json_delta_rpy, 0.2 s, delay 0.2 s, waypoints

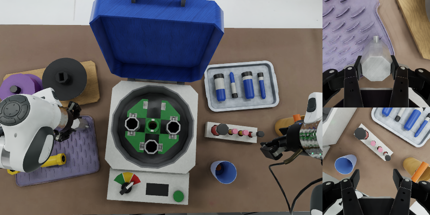R 448 -318 271, 0 0 -100, 56 -83 0, 67. L 506 314 70, 0 0 -100, 93 -36 0, 49. Camera 444 9 851, 16 -2 -99, 0 -100 2

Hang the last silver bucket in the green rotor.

{"right": {"position": {"x": -0.9, "y": 5.4, "z": 15.0}, "rotation": {"roll": 4.7, "pitch": 1.3, "yaw": -6.8}, "grip": 0.76}, "left": {"position": {"x": -2.1, "y": -0.8, "z": 26.4}, "rotation": {"roll": -0.8, "pitch": 0.4, "yaw": -0.1}, "grip": 0.10}}
